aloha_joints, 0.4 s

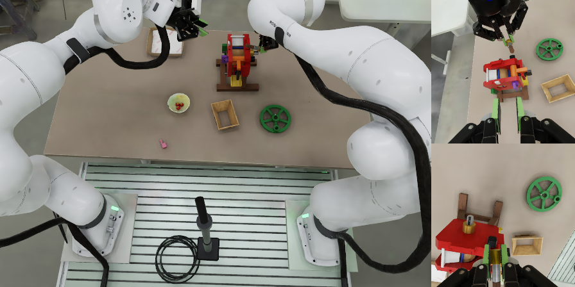R joints 3 -5 22 -110 4 108 101, 485 -153 245, 2 4 -100, -96 -27 -3, 16. L joints -30 -19 -1 -124 -40 134 84, 460 39 347, 21 -66 -72, -97 -5 -24, 26. Camera -204 -17 1076, 38 0 -92, 4 -100 1
[-0.516, -0.331, -0.019, -2.165, -0.695, 2.342, 1.473, 0.30, 0.057, -0.092, 0.392, -1.919, 0.072, 1.878, 1.762, 0.19]

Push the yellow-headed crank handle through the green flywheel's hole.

[-0.540, -0.440, -0.011, -2.310, -0.869, 2.472, 1.469, 0.30, 0.073, -0.083, 0.385, -1.863, 0.255, 1.870, 1.684, 0.00]
